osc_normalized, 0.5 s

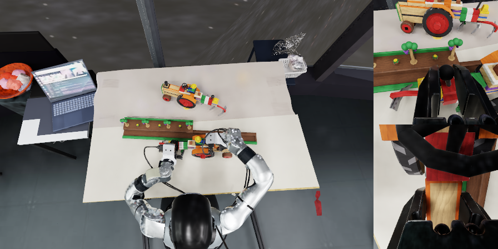R 321 -142 122, 2 22 -98, 100 -9 0, 31. L 337 70 162, 90 -22 -37, -23 -97 2, 17. Camera 77 4 1031, 37 1 -93, -3 -100 -2

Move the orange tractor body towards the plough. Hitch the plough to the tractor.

[0.158, 0.028, -0.015, 0.001, 0.001, 0.000, 0.58, 0.141, 0.029, -0.007, -0.002, 0.000, 0.038, 0.94]
